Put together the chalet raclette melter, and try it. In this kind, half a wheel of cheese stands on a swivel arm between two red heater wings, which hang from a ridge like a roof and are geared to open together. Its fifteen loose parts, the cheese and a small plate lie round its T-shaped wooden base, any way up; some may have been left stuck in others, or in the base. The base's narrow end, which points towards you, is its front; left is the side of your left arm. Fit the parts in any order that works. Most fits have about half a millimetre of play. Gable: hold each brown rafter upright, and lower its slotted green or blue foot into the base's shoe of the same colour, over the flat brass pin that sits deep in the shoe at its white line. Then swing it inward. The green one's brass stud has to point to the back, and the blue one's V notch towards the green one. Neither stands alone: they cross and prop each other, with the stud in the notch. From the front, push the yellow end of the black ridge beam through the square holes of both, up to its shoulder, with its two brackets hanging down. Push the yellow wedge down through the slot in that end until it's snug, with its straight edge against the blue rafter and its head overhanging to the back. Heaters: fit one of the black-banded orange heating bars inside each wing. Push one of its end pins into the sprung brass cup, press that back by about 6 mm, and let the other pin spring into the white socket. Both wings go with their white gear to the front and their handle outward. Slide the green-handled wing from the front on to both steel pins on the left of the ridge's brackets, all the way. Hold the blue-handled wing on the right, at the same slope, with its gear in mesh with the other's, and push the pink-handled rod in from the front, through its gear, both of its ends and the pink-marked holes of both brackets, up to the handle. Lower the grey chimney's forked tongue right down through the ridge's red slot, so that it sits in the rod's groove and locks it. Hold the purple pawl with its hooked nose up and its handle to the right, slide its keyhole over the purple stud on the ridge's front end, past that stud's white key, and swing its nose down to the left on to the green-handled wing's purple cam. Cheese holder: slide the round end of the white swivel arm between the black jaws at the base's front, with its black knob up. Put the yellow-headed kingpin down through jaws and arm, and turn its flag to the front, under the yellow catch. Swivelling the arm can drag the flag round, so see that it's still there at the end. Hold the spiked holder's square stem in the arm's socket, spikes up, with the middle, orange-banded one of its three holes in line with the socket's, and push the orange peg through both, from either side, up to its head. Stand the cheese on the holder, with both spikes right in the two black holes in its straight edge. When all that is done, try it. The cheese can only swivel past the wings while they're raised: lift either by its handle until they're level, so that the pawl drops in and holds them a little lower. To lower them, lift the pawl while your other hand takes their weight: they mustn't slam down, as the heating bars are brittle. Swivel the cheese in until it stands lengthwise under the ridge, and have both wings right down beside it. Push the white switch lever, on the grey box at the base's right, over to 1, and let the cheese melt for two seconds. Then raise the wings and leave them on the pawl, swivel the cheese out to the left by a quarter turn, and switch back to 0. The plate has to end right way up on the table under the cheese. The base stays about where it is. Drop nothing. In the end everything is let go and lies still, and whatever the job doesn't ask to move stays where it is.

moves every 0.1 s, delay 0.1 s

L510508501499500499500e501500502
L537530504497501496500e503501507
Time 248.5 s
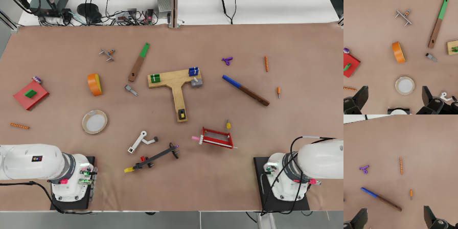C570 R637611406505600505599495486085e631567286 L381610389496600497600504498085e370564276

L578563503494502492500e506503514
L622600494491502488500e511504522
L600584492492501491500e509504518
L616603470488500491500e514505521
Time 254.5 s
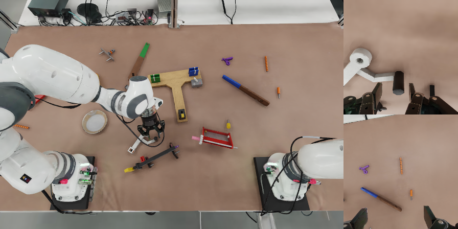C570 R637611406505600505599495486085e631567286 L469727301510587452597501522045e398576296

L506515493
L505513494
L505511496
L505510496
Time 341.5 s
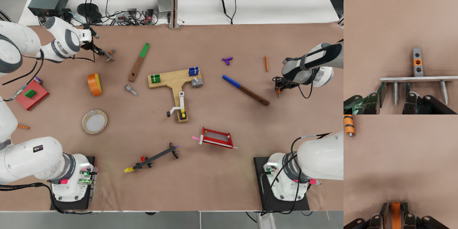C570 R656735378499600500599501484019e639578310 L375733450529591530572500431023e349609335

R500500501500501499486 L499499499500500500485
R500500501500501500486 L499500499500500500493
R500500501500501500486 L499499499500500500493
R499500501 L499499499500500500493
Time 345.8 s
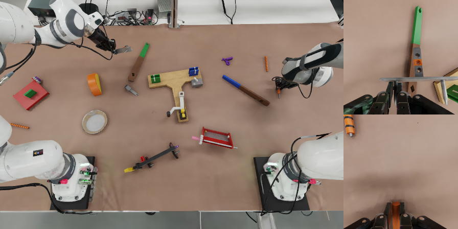C570 R656735378500600500599500484013e639578310 L412703422538592503592463486007e364584319

L536481476489487493493
L539480474488486493493
L541480473488486492493
L537481475489487492493
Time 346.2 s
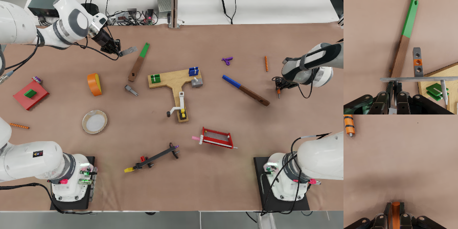C570 R656735378500600500599500484013e639578310 L421700415542591498591458503007e366582316

R501490500 L538481474488487492493
R501480500 L540480473487486492493
R501475500 L537481476488487492493
R498465500500501500490 L540481475488486492493
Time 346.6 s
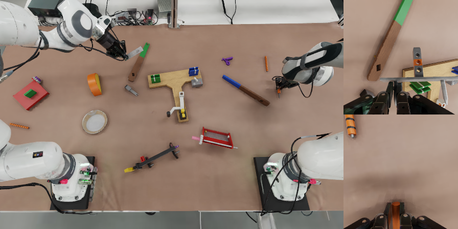C570 R656734379499600500599500484013e638577309 L431697408548588493587454521007e368580313

R495458499500503500490 L541481474488486492493
R494461498 L537482476489487493493
R481467501499507500490 L537482476489488493493
R468475503498511500490 L537482477489487492493
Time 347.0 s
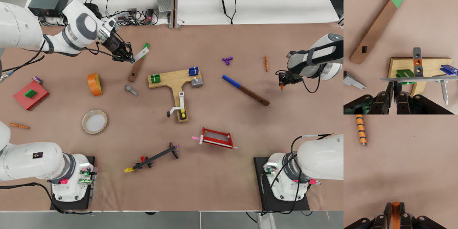C570 R655723380499600499598501481013e637573302 L441695400553584490580454538007e370578311

R458481505497513500490 L538482477489487492493
R453486507496514500490 L539482476489486492493
R452489507496515500490 L539483477489486492493
R454491507496516500490 L538483478490486493493
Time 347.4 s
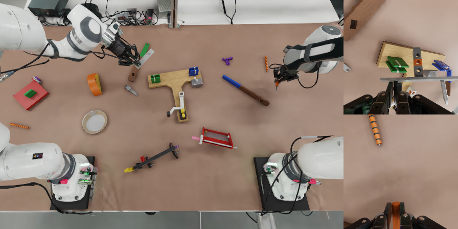C570 R643717381499600496594500467013e634571298 L450693393559580487572455553007e372577309

R454493506496516499490 L538484479490485493493
R453494505496516499490 L539485480490485493493
R454495504496515499490 L538485481491485493493
R453497503496515499490 L538486481491485493493
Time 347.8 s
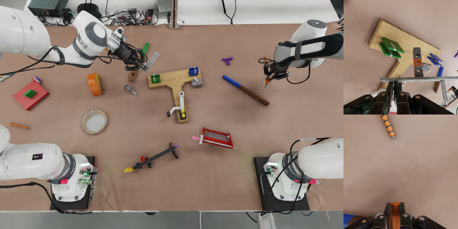C570 R629715382498600491587497451013e630571298 L460691385565575485562459567007e374575306

R452499502496516499490 L538486481490484493493
R452501502496516498490 L537486481490485493493
R451504501496516498490 L538486481490485493493
R450506500496516498490 L538487481490485493493
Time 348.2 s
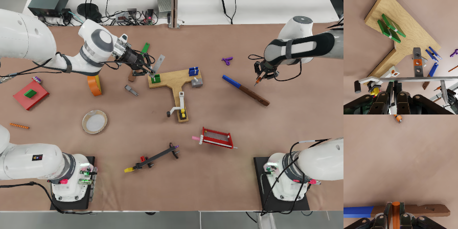C570 R615713382499599488577493437013e627571298 L470690378571569486550465579007e376575305

R451507500496515498490 L538487482490484494493
R450508499496515498490 L538488481490484494493
R450509498496516498490 L538487481490484494493
R450509497496516498490 L537487481490485494493
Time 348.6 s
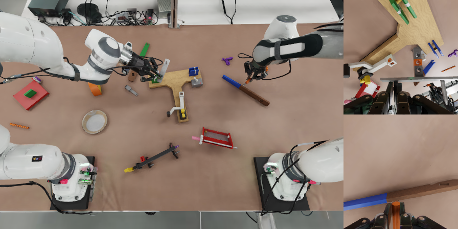C570 R601712380500599485566489425013e623572299 L481690371576564489536473589007e379574303

R449510495496516498490 L537488481490485494493
R448510493496516498490 L537489482490485493493
R448510492496516498490 L537490482490485493493
R448511491496516498490 L538493482490485493493
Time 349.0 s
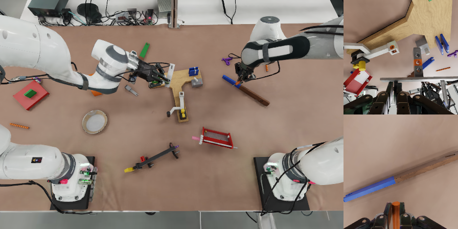C570 R587713378501598482551484416013e619574301 L490689364580559492522482596007e381574302

R447512490496517498490 L539495482489484493493
R448512489496517499490 L539497483490485493493
R448513487496517499490 L537503486491487494493
R447513486496517499490 L534509489492489494493
